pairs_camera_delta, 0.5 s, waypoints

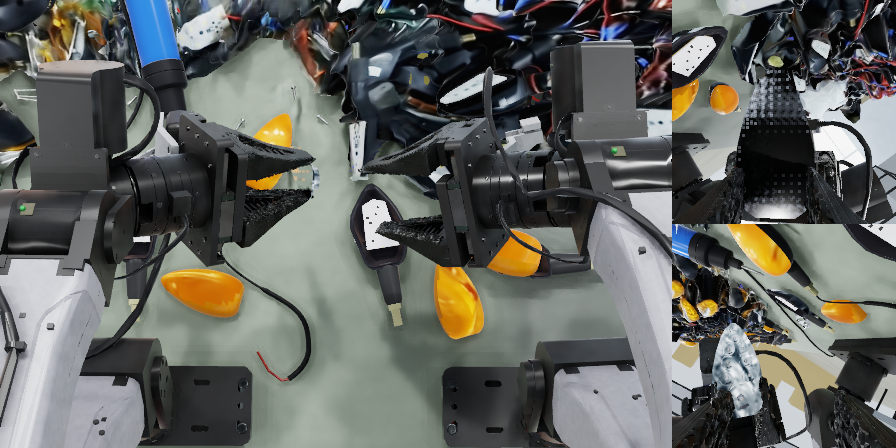R 39 -22 770, -86 3 51, 22 92 32, 52. L -32 -37 760, 84 -14 53, 12 -90 -42, 32. Camera 882, -1 -20 -98

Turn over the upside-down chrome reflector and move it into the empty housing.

R: position x=-3 y=-13 z=-26 rotation rx=-7.9 ry=-15.9 rz=+9.3 grip=+1 | L: position x=+26 y=+7 z=-38 rotation rx=-13.2 ry=+19.0 rz=-0.5 grip=-10
